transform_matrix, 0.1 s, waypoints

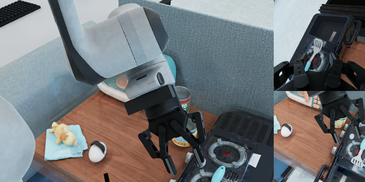R 300 -182 109, -27 -65 -71, -48 73 -48, 49. Camera -112 -348 613, 66 45 -60, 57 -82 0
matrix: -0.833 -0.479 -0.275 0.300 -0.209 0.734 -0.646 -0.182 0.512 -0.481 -0.712 0.109; gripper: 0.049

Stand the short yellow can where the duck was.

matrix: -0.768 -0.614 -0.182 0.350 -0.495 0.749 -0.441 -0.159 0.407 -0.248 -0.879 0.106; gripper: 0.085
